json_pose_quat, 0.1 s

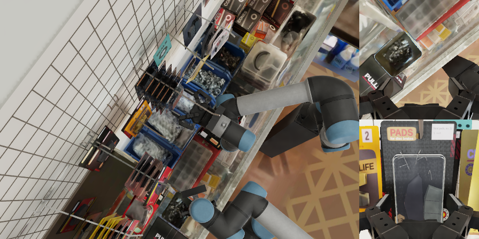R 544 114 541, 100 1 6, 1 -100 5, 85. L 282 402 321, 0 0 -100, -66 -75 0, 85. Camera 353 417 1774, 12 -19 -97, -85 -53 0
{"right": {"position": [0.544, 0.114, 0.541], "rotation": [0.014, 0.685, 0.019, 0.728], "gripper": 0.085}, "left": {"position": [0.282, 0.402, 0.321], "rotation": [0.001, -0.936, 0.352, 0.000], "gripper": 0.085}}

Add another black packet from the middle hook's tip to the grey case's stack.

{"right": {"position": [0.558, 0.114, 0.541], "gripper": 0.059}}
